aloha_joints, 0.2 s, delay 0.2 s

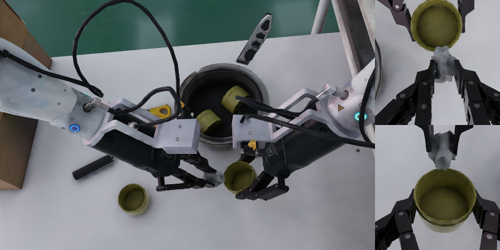R joints 113 -73 -145 57 -4 -43 -14, 335 4 94, -14 56 -82, 99 6 -13, 61. L joints -80 50 64 -62 79 71 -5, 333 63 114, -8 -61 -79, -100 7 4, 22. Camera 149 -2 701, 44 17 -88, 8 -99 -15
[-1.397, 0.864, 1.119, -1.077, 1.374, 1.233, -0.094, 0.23, 1.973, -1.271, -2.533, 1.002, -0.078, -0.752, -0.247, 0.62]

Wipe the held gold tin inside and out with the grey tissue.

[-1.473, 0.902, 1.129, -1.211, 1.473, 1.260, 0.256, 0.12, 1.973, -1.271, -2.533, 1.002, -0.078, -0.752, -0.247, 0.51]
